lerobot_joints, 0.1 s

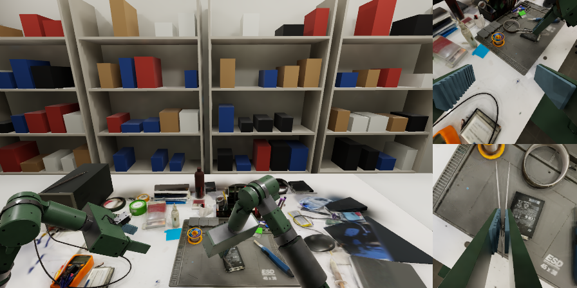R joints 153 -100 -118 -75 23 110 9, 634 -23 59, 34 19 -92, 50 -86 0, 7. L joints -124 -76 115 -130 -43 103 -6, 594 220 152, 45 -53 -72, -76 -65 0, 86. Torso joints 560. Base. Camera 123 -2 594, 95 0 -32, -1 -100 0
{"right_j1.pos": 152.5, "right_j2.pos": -99.9, "right_j3.pos": -118.0, "right_j4.pos": -75.0, "right_j5.pos": 23.2, "right_j6.pos": 110.1, "right_j7.pos": 8.9, "right_grip.pos": 8, "left_j1.pos": -123.8, "left_j2.pos": -75.7, "left_j3.pos": 115.2, "left_j4.pos": -129.8, "left_j5.pos": -43.2, "left_j6.pos": 102.8, "left_j7.pos": -5.7, "left_grip.pos": 100, "t1.pos": 559.7, "forward.pos": 0.0, "left.pos": 0.0, "turn_left.pos": 0.0}

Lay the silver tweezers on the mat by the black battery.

{"right_j1.pos": 152.9, "right_j2.pos": -100.6, "right_j3.pos": -118.3, "right_j4.pos": -73.4, "right_j5.pos": 23.3, "right_j6.pos": 108.8, "right_j7.pos": 8.0, "right_grip.pos": 0, "left_j1.pos": -123.8, "left_j2.pos": -75.7, "left_j3.pos": 115.2, "left_j4.pos": -129.8, "left_j5.pos": -43.2, "left_j6.pos": 102.8, "left_j7.pos": -5.7, "left_grip.pos": 100, "t1.pos": 559.7, "forward.pos": 0.0, "left.pos": 0.0, "turn_left.pos": 0.0}
